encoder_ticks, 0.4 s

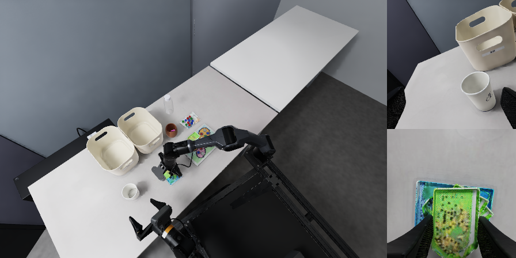R joints 63 137 -120 7 68 -37, 275 140 61, 0 16 -99, 100 0 0, 47. L joints -8 6 -4 33 17 -4, 180 337 198, 97 18 -18, 8 -87 -48, 100. Camera -7 246 972, 36 -36 -86, -70 -72 1
2760,3611,687,2130,2819,1622,47,1953,2113,1998,2427,2246,2005,100

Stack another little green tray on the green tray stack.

2758,3610,717,2134,2787,1617,41,1953,2113,1998,2427,2246,2005,100
